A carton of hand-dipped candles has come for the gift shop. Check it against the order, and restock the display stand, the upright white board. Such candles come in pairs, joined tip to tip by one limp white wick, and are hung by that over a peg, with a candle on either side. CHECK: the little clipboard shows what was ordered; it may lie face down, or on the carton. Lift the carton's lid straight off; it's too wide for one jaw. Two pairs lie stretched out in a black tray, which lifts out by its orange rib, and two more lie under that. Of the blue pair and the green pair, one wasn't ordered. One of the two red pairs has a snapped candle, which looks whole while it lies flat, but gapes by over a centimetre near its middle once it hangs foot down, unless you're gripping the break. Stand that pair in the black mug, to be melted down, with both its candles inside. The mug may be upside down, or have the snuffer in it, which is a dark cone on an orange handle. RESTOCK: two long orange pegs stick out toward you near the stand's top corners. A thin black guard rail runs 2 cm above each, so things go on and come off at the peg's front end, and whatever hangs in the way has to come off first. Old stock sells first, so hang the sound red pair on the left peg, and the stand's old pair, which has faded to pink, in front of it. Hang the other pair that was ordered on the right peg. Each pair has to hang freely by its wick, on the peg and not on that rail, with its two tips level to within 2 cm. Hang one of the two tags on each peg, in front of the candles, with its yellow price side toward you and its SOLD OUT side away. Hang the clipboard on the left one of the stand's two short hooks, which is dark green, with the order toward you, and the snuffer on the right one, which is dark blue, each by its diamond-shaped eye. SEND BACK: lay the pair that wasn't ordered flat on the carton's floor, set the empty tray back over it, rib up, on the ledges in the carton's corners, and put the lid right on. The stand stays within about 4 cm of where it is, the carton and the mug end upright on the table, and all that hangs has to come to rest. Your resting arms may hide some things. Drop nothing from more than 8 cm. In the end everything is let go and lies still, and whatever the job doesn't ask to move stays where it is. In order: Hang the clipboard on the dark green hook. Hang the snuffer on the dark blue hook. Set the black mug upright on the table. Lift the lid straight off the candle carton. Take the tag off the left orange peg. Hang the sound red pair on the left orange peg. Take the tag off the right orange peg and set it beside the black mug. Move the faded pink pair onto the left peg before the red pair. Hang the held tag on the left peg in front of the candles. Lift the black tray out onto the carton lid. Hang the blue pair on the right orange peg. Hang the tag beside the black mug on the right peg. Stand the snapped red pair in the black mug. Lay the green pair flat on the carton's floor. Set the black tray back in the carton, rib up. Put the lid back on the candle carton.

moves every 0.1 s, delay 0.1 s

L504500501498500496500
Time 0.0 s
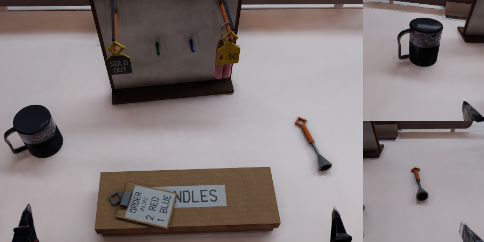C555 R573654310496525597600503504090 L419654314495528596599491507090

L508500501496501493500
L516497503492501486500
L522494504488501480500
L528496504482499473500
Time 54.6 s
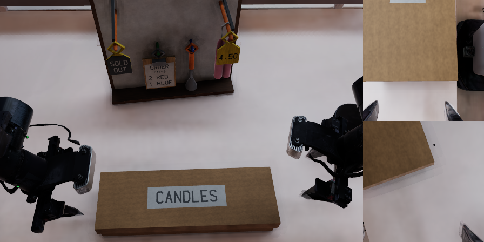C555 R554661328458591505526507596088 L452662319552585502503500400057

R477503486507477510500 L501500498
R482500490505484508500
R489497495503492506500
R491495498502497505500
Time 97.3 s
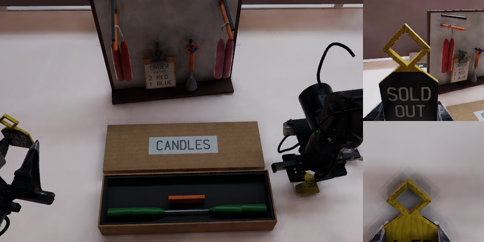C555 R562681336500600500599500513043 L434626330519501598598500481044

R500500500500500500524
R500500500500500500520
hold
hold
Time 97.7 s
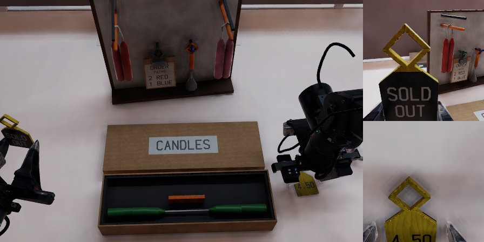C555 R562681336500600500599500513065 L434626330519501598598500481044

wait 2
R500496500
R500492500
R500480501
R500468501
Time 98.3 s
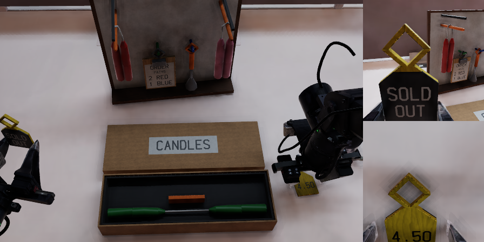C555 R562680336500600499599500513065 L434626330519501598598500481044

R497465504505500502500
R495468506507500504500
R490474513514499508500
R486477520520498511500
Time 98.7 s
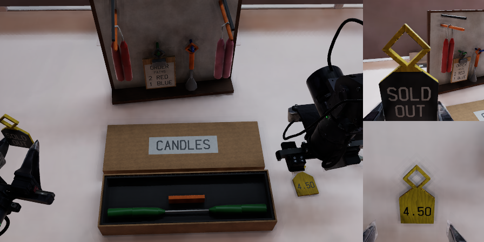C555 R561670337498600504599502513065 L434626330519501598598500481044

R481476529527497514500
R477473535532496516500
R475470538534495517500
R475468539535494517500
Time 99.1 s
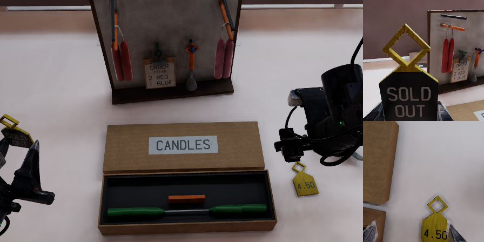C555 R555662344482593531598513518065 L434626330519501598598500481044

R476466539536492516500
R476463539537491515500
R476461538538490514500
R476459537538489513500
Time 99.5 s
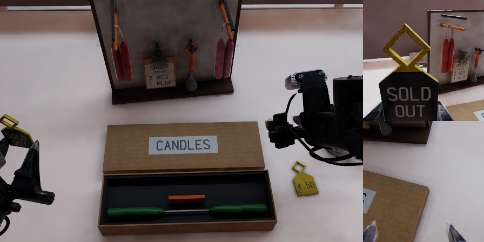C555 R545653357459564564591522536065 L434626330519501598598500481044

R476459536538488511500
R476460534538488510500
R479462529535489509500
R481463524532490507500
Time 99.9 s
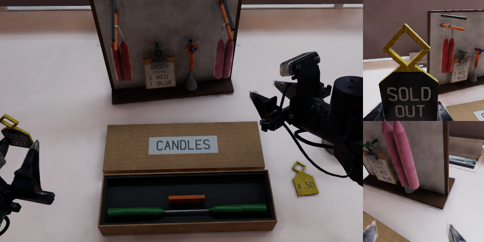C555 R537643370442527577581514556065 L434626330519501598598500481044

R486469517524492505500
R490474511519495504500
R495482505511497502500
R497488502506499501500
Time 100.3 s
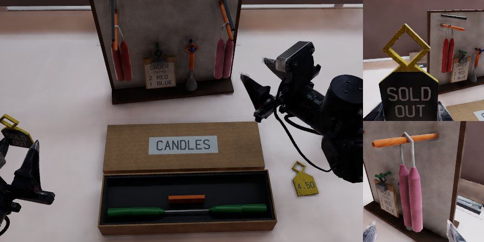C555 R532636376434505575575503566065 L434626330519501598598500481044

R499490501504500501500
R499491501504500501500
R500491501504500501500
R500492501503500501500
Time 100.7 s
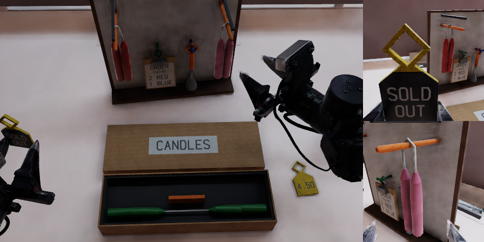C555 R532635376434503575575502566065 L434626330519501598598500481044

R499494501
R500497501
hold
hold
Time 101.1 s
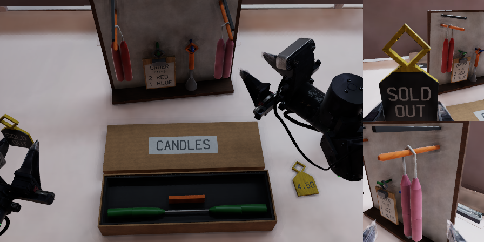C555 R532634376434501575575501566065 L434626330519501598598500481044

hold
hold
R497501503500500500464
R494503506500500500464
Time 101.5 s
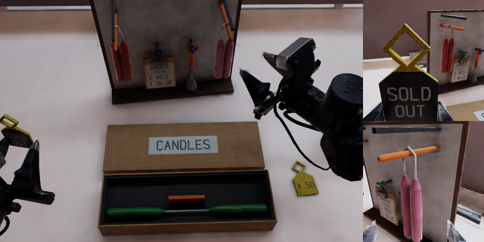C555 R532634377434501575575501566065 L434626330519501598598500481044

R488505513500500500478
R484507519
R484507521
R485507520
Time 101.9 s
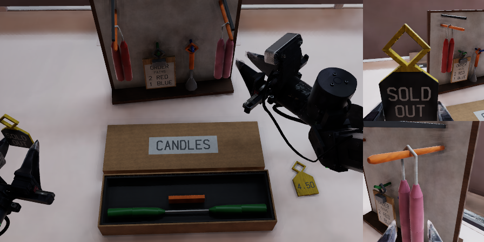C555 R527635381433500574574500567031 L434626330519501598598500481044

R487504517
R488503515
R492503511
R494504508
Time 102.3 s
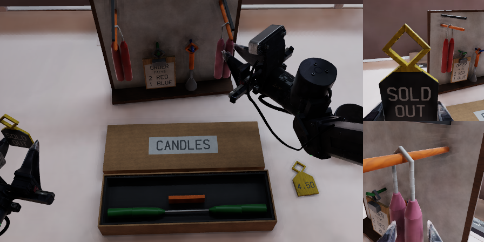C555 R521636388433500574574500567031 L434626330519501598598500481044

R498503504
R500502502
R501502501
R501502501
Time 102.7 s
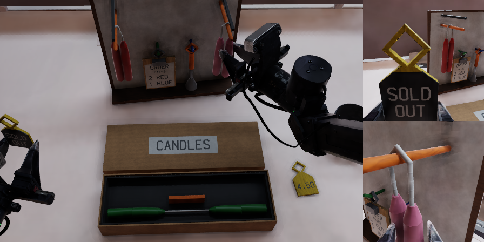C555 R520636389433500574574501567031 L434626330519501598598500481044

R501502501
R501502501
hold
hold
hold
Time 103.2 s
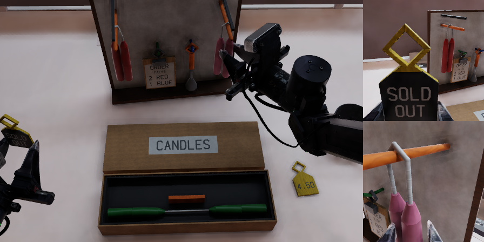C555 R520637390433501574574501567031 L434626330519501598598500481044

hold
hold
R500500500500500500469
R500500500500500500469
R500500500500500500484
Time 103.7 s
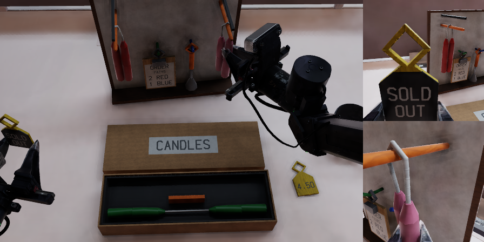C555 R520637390433501575575501567017 L434626330519501598598500481044

R499500500500500500484
R500500500500500500484
R501498500501500499490
R502497500503500497490
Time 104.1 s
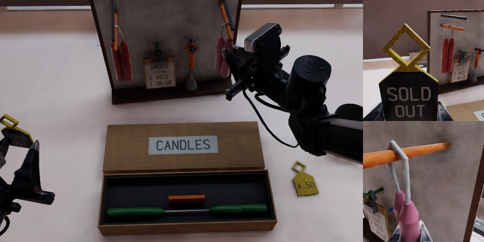C555 R520637390433501575575501567017 L434626330519501598598500481044

R506494501506500493490
R509490502509500490490
R511483503513500485490
R509476504518500482490
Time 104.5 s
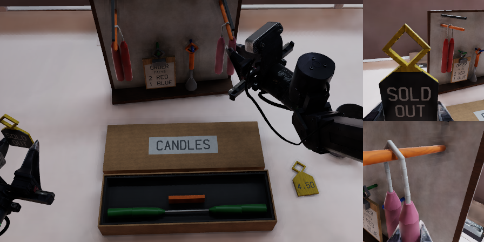C555 R523636391434503575575490565017 L434626330519501598598500481044

R507471503522499478490
R506469503524499475490
R505468502524499473490
R504468502524499473490
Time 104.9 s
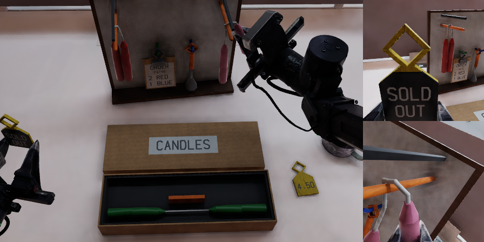C555 R526628393435502576569459560017 L434626330519501598598500481044

R504474496520499478490
R505478490517500482490
R504484481512500488490
R504490475507500493490
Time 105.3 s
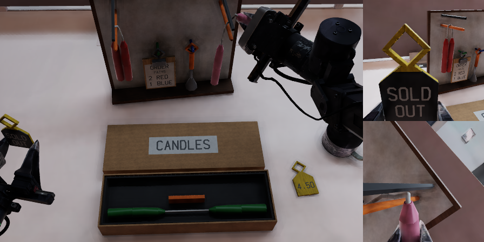C555 R527618392435502576551428546017 L434626330519501598598500481044

R504493472505499496490
R503491471505499497490
R503490471505499497490
R503490473505500498490
